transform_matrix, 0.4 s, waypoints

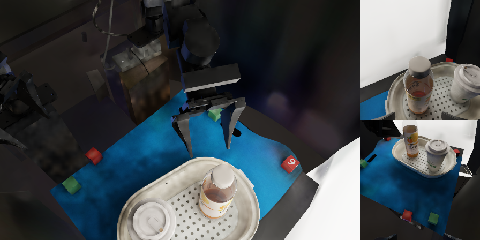R 236 -253 172, 71 36 -60, 44 -90 -2, 74. L 500 -14 160, 79 -43 -43, -47 -88 1, 74. Camera 653 -232 670, -40 36 -84, 68 74 0
right matrix: 0.546 0.439 0.714 0.236 0.251 -0.898 0.360 -0.253 0.799 -0.017 -0.601 0.172; gripper: 0.074
left matrix: 0.386 -0.472 0.793 0.500 -0.199 -0.881 -0.428 -0.014 0.901 0.008 -0.434 0.160; gripper: 0.074

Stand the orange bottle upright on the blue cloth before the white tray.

right matrix: 0.546 0.439 0.714 0.236 0.251 -0.898 0.361 -0.253 0.799 -0.018 -0.600 0.172
left matrix: 0.343 -0.473 0.812 0.572 -0.178 -0.881 -0.438 -0.053 0.922 0.006 -0.387 0.138
